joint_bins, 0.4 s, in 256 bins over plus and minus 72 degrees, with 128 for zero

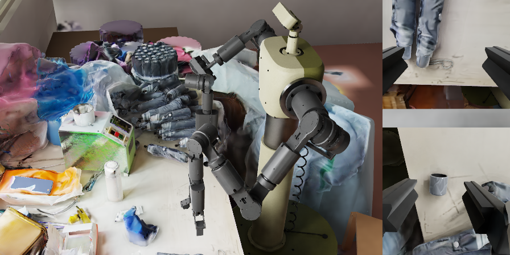R joints -38 95 32 -88 45 116 -12, 307 -82 101, 1 0 -100, 99 -12 1, 53. L joints -126 -78 111 -111 -34 140 -40, 403 429 169, -3 1 -100, 4 -100 -1, 78. Camera 533 1500 1315, -8 -82 -56, -99 10 0

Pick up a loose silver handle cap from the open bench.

126 126 127 126 127 126 129 176 128 128 128 128 128 128 128 255
